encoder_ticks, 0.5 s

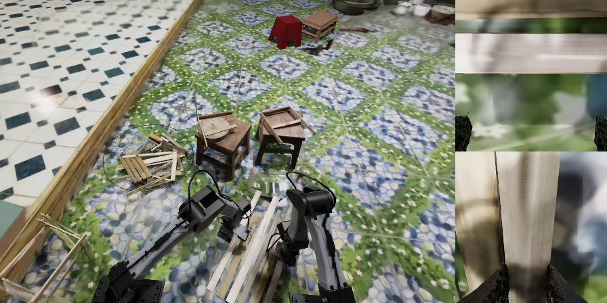R joints 16 153 41 23 0 39, 212 -254 -247, 1 -1 -100, -40 -92 0, 28. L joints -44 167 105 -28 -1 69, 318 2 -246, 0 1 -100, -92 40 0, 89. Camera -87 15 843, 65 2 -76, 8 -100 3
2229,3785,2512,2307,2045,2493,28,1548,3943,3239,1728,2042,2835,89

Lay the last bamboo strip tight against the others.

2248,3855,2516,2373,2040,2516,15,1548,3943,3239,1728,2042,2835,89
